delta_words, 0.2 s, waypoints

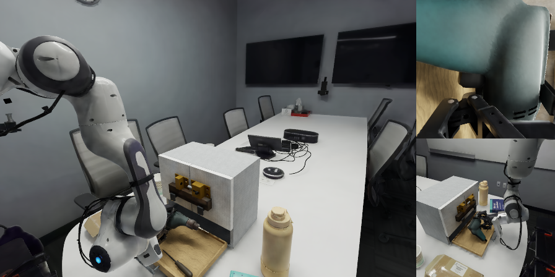R -159 545 675, 34 37 87, 26 -92 29, 67. Camera 664, -1 30 95, 100 3 0

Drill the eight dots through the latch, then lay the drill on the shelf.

R left 2 up 40 away 1 tipaway 2 ccw 1 tipright 1 close 40
